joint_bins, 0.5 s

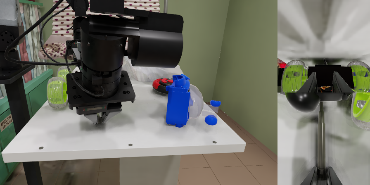R joints 4 112 66 -48 -28 -98, 309 -128 16, -10 46 -88, 98 20 -1, 14. L joints 8 95 42 -37 45 -91, 255 144 41, 10 -70 -71, 99 15 -1, 21. Camera 332 -467 195, 14 92 -36, 99 -14 3

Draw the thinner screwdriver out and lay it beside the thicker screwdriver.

131 124 122 134 127 136 0 128 128 128 128 128 128 53
